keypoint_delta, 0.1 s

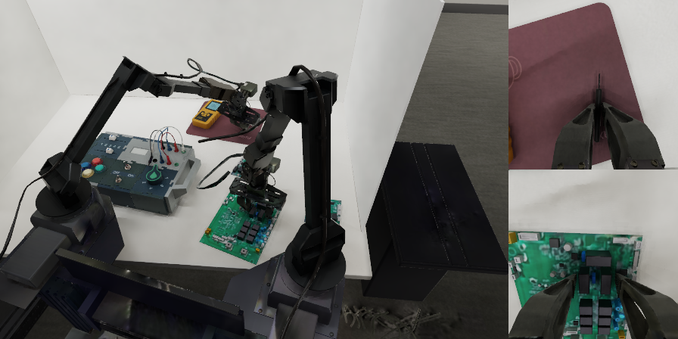R 9 797 598, 3 100 7, 92 0 -40, 47. L -37 801 979, 20 92 34, 85 1 -53, 7. Camera 819, 0 72 69, 100 0 0

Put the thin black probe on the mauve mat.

R500500500504500498496500501 L500490505498498507510498499
